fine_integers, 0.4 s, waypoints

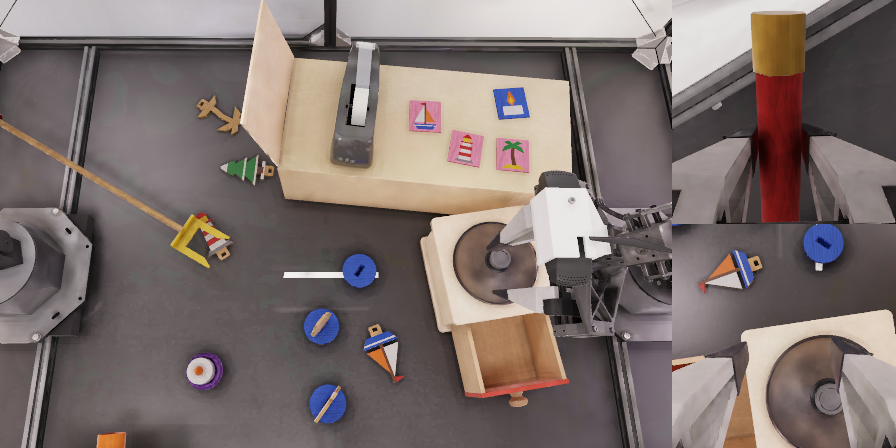R -40 -191 252, 0 57 -82, 100 1 1, 44. L 259 564 79, 4 10 -99, 87 -50 -2, 22. Camera -161 4 795, 30 -1 -95, 0 -100 1
-4012,-19081,25172,-18706,-18877,-5874,4435,25860,56352,7871,-26576,-15331,-1309,2192

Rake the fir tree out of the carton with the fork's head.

-4086,-19087,25217,-18686,-18871,-5888,4420,26531,51004,8250,-28964,-10739,-1539,0
